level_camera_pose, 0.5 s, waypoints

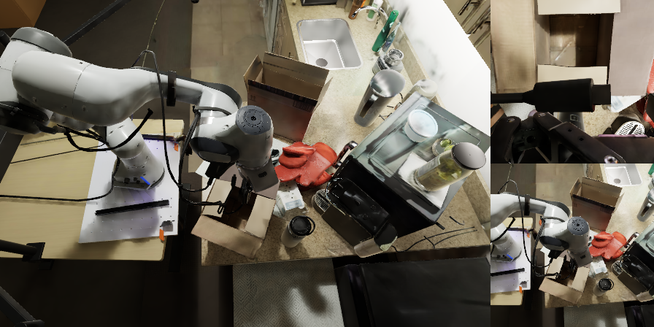R 17 746 301, 0 100 0, 35 0 94, 87. Camera 1128, 0 89 45, 100 0 0
R504687325500600500535500594087

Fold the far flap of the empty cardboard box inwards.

done
